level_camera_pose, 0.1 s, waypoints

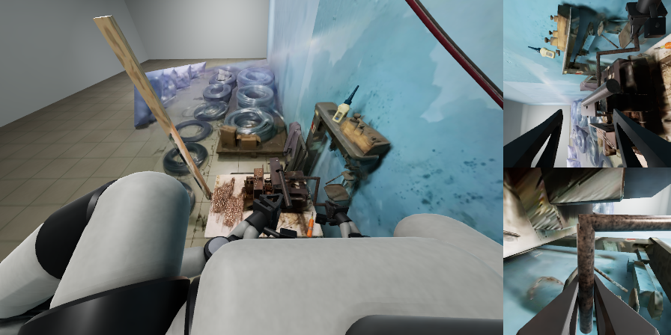R 364 659 378, -15 34 93, 2 -94 35, 15. L 83 433 251, 68 22 70, -1 96 -29, 58. Base. Camera 741, -1 72 69, 100 1 0
R591665345485534593502406535015 L521608313568522570499596471058 B500500500

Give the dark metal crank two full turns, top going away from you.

R591660338488528595501404528011 L521608313568522570500596471060
